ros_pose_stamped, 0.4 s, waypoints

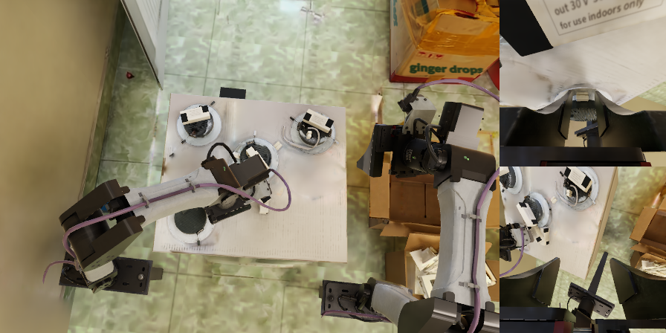R 292 -276 190, 39 42 -82, 24 -90 -35, 84. L 178 78 18, -2 0 -100, -88 -47 2, 37. Camera 31 -28 1037, 25 3 -97, 11 -99 0
right_pose: {position: {x: 0.2925, y: -0.2757, z: 0.1896}, orientation: {x: -0.949, y: -0.080, z: -0.225, w: 0.204}}
right_gripper: {position: 0.0842}
left_pose: {position: {x: 0.1779, y: 0.0780, z: 0.0182}, orientation: {x: 0.857, y: -0.514, z: -0.008, w: 0.004}}
left_gripper: {position: 0.0367}

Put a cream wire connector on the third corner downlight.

right_pose: {position: {x: 0.2922, y: -0.2757, z: 0.1895}, orientation: {x: -0.950, y: -0.080, z: -0.224, w: 0.204}}
right_gripper: {position: 0.0840}
left_pose: {position: {x: 0.1792, y: 0.0797, z: 0.0184}, orientation: {x: 0.855, y: -0.518, z: -0.010, w: -0.003}}
left_gripper: {position: 0.0359}
